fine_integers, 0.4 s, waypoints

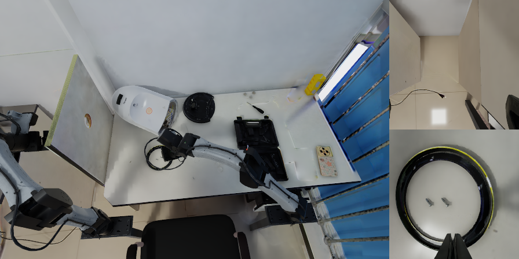R 291 132 65, 23 43 -87, 33 -88 -34, 4. L 273 567 300, 47 -1 -88, 0 -100 1, 98. Camera -102 15 956, 51 -2 -86, -6 -100 -1
29085,13198,6472,-26776,-3899,-4195,360,27278,56749,30000,30366,94,7551,9820

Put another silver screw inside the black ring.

32631,17648,3192,-24667,-4479,-6225,7,27283,56748,30016,30362,96,7562,9820
